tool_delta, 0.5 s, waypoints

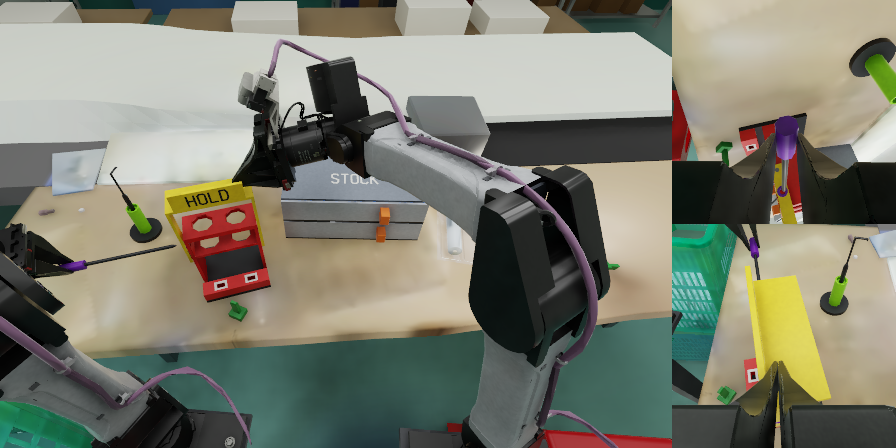R -141 377 398, -97 21 -12, -12 1 99, 0. L -432 491 304, 6 95 30, -30 -27 92, 15. Camera 628, 2 77 64, 100 -2 0

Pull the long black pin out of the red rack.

R500500500500500500500 L509500497499498502485
